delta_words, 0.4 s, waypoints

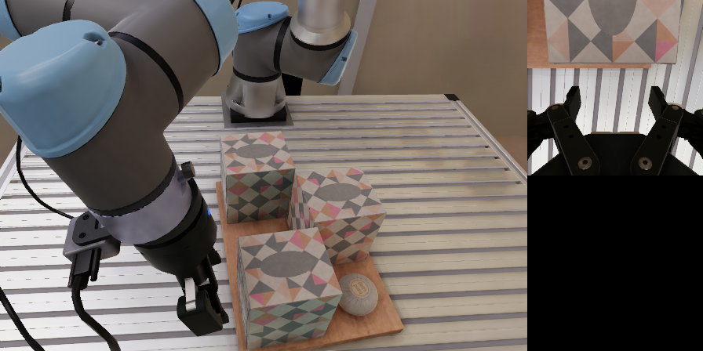R -34 408 212, 25 97 5, 20 0 -98, 75. Camera 512, 4 70 71, 100 -6 0

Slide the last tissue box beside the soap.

R left 79 up 73 near 15 tipaway 0 open 12
